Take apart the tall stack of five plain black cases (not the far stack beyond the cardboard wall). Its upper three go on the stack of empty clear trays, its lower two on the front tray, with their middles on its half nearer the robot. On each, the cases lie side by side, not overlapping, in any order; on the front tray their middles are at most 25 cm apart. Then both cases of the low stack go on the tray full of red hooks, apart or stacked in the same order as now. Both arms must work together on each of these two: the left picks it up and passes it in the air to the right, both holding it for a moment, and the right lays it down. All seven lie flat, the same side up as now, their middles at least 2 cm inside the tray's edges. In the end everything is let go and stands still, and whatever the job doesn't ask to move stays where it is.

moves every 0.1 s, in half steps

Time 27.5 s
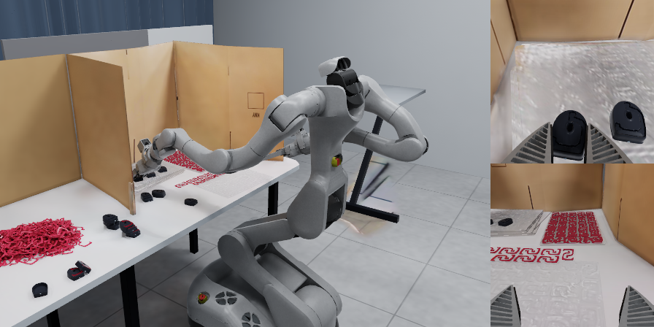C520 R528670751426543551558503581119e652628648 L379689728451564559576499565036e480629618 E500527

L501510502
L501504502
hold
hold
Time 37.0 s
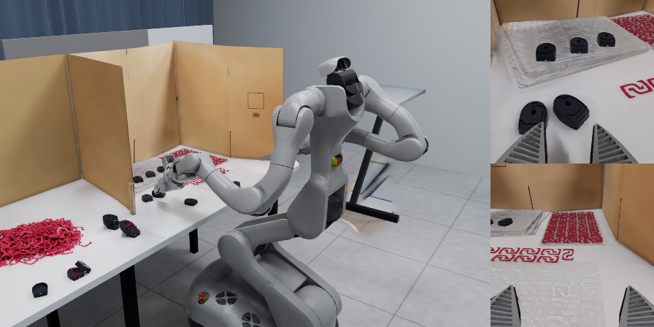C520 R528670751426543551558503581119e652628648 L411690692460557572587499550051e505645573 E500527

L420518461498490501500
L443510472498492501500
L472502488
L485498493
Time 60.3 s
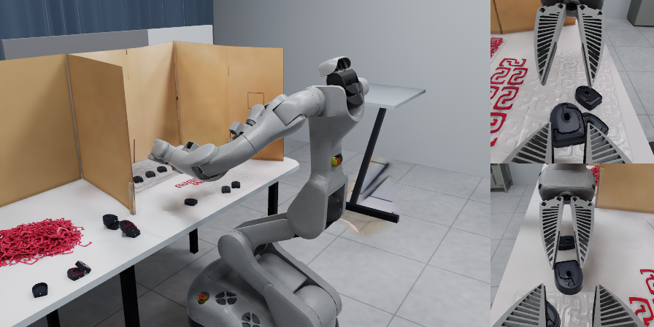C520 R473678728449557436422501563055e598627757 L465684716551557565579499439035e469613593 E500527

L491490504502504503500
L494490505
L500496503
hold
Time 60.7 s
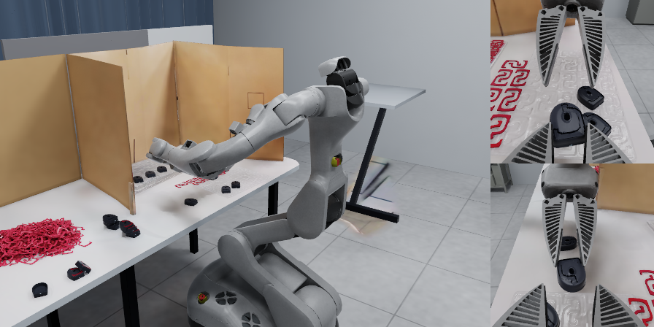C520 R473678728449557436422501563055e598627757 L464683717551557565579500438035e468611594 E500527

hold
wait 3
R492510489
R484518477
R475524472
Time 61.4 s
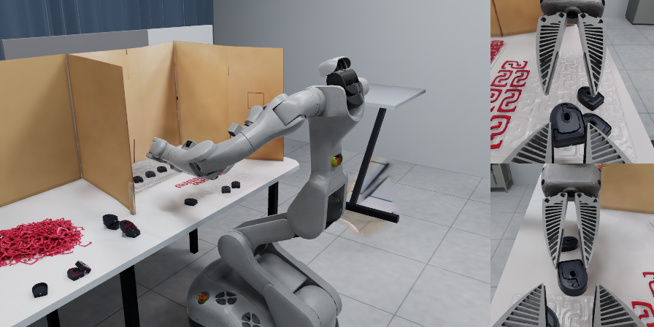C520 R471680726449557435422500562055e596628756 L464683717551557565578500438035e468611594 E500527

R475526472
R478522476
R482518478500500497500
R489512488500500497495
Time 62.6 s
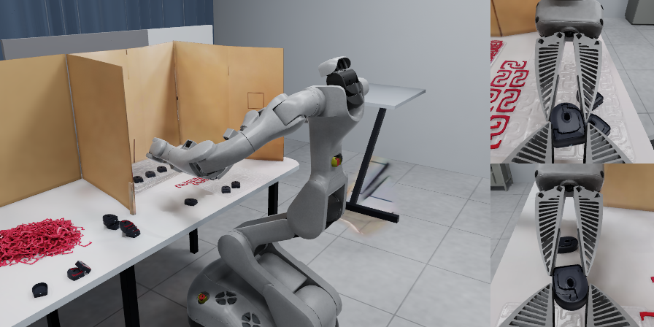C520 R467684721450557436422501562037e592630754 L464683717551557564578500438035e468611594 E500527

R500500500500500500495
R500500500500500500495
R500500500500500500507
hold
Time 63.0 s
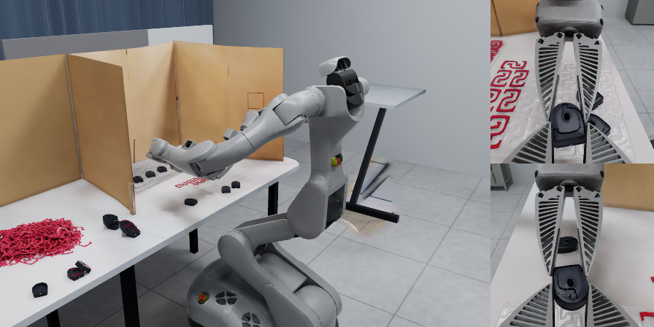C520 R467684721450557436422501562037e592630754 L464683717551557564578500438035e468611594 E500527

hold
hold
L500498500500500500521
L500498500500500500521
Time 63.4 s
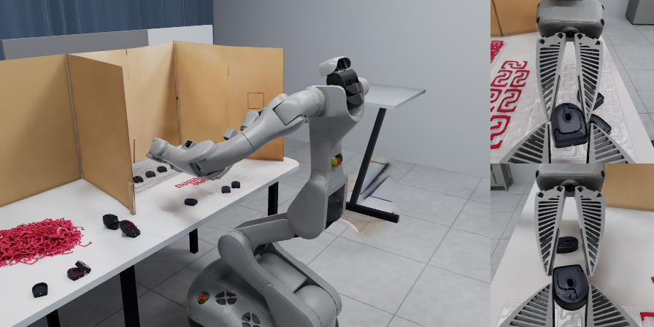C520 R467684721450557435421501562037e593630754 L464683717551557564578500438048e468610594 E500527

R507488527500506500500 L485480479500500500513
R514478554500510500500 L467462457e488458479
R497488596500528500500 L466462456e486452481
R480504620499542498500 L464468464
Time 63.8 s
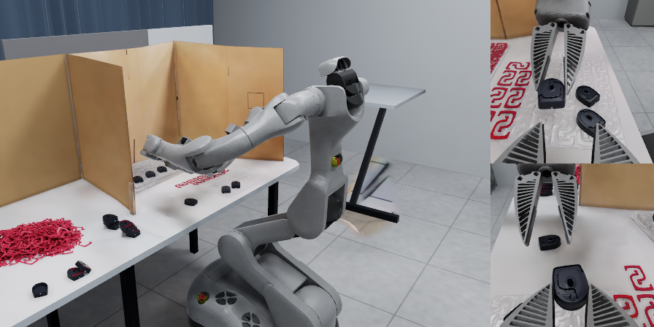C520 R466681734441557443430500572037e597628756 L459677711551557565578500438054e467605591 E500527

R474516628500548497500 L480482480
R472520629500550497500 L495496489
R471518624499550498500 Le494480505
R473520623499548498500 Le492478506
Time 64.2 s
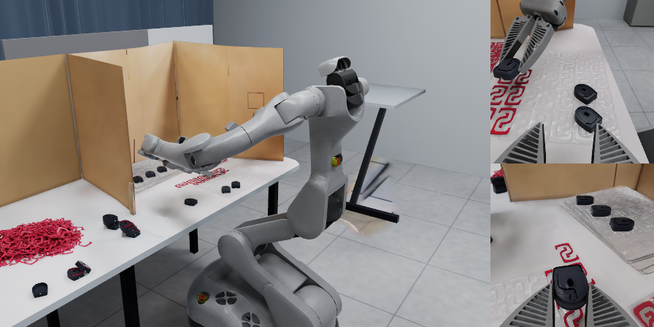C520 R459683760425557466459500591037e601629755 L459676709552557564578499438054e466602590 E500527

R472522626499548498500 L490492500
R468520624499550498500 L496494501
R471522617499548498500 L504508495
R472524611497544500500 L502506496e493482507
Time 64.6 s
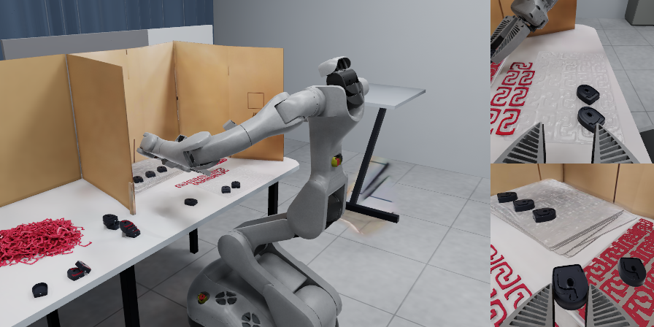C520 R453686786418557493492500600037e598632753 L459676709551557564578500438054e466600590 E500527

R478530582497534500500 Le491478509
R482532557497524500500 L488488504
R490534527499512498500 L497496502
R494532512
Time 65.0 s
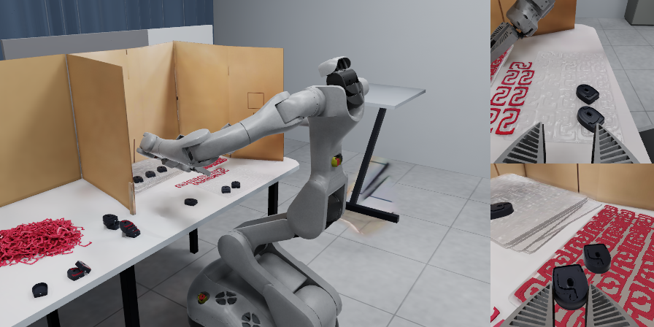C520 R450693796419558504506501600037e593634750 L458675709551557564578500438054e465598591 E500527

R496520505
R498506504e496508491 Le496488505
Re497508492 Le496490505
R500506497 L496496501
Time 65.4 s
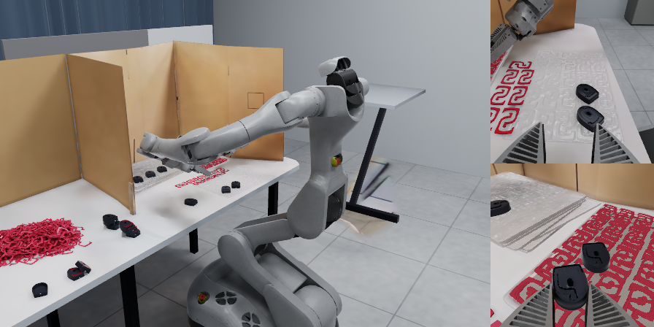C520 R449694796418558504506501600037e591635749 L458675709551557565578500438054e464597591 E500527

R503506498
R502502503 L503504498
L503504498
hold
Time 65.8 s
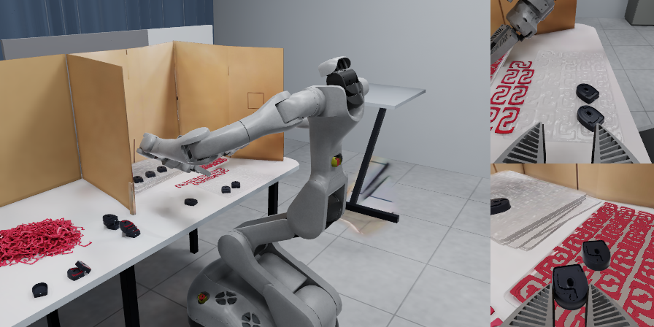C520 R450695796419558504506501600037e591636749 L458675709551557565578500438054e464597591 E500527

hold
hold
R500500500501500502520
R500500500501500502520
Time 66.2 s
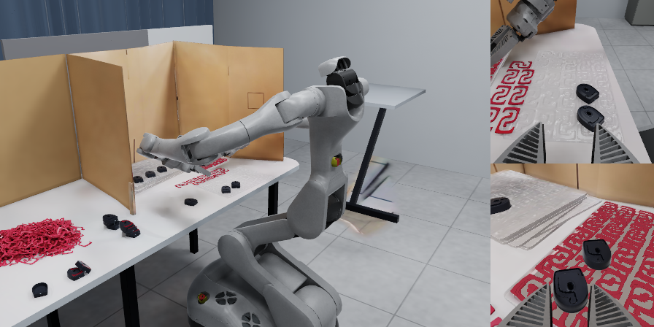C520 R450695796419558504506501600049e593635749 L458675709551557565578500438054e464597591 E500527

R524480500500500500512
R549460499
R576456497
R589456493
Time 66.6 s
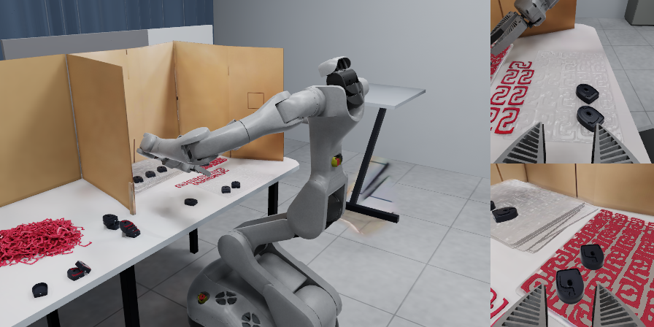C520 R459685796418557504506501600055e602634752 L458675709551557565578500438054e464597591 E500527

R571472493
R547492493
R524502495
R509502499
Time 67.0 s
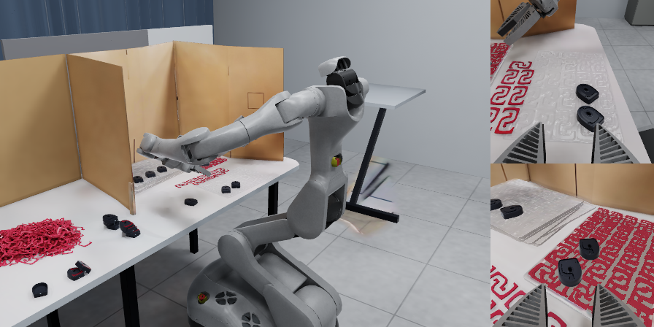C520 R467683795419558505506501600055e611631753 L458675709551557565578500438054e464597591 E500527

hold
hold
hold
hold
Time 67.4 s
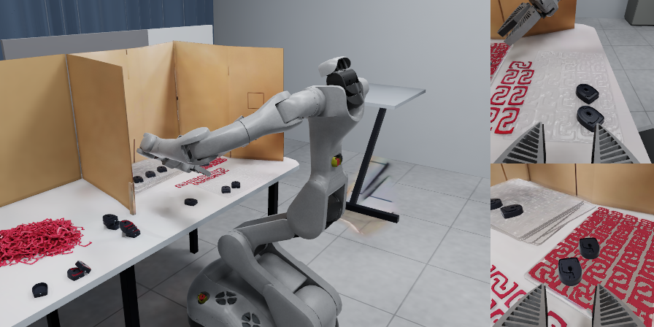C520 R467683795419558505506501600055e611631753 L458675709551557565578500438054e464597591 E500527

hold
hold
hold
hold
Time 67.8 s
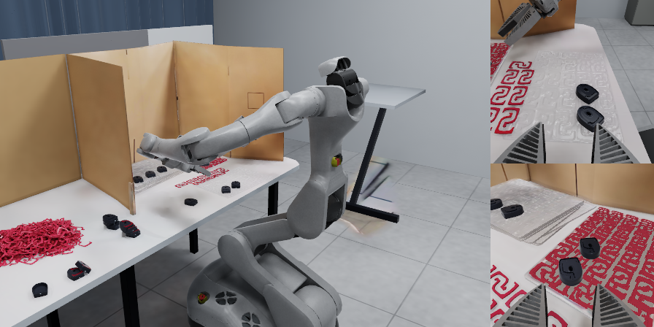C520 R467683795419558504506501600055e611631753 L458675709551557565578500438054e464597591 E500527

hold
hold
hold
hold
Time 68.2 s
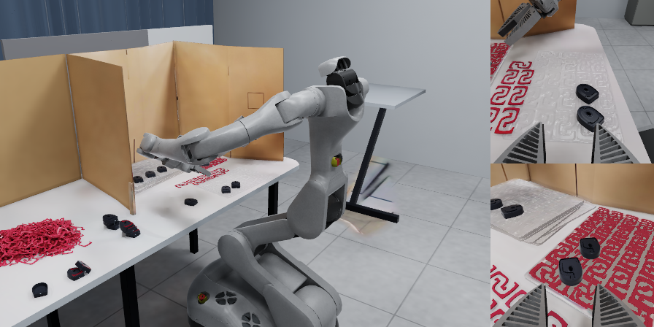C520 R467683795419558504506501600055e611631753 L458675709551557565578500438054e464597591 E500527

done
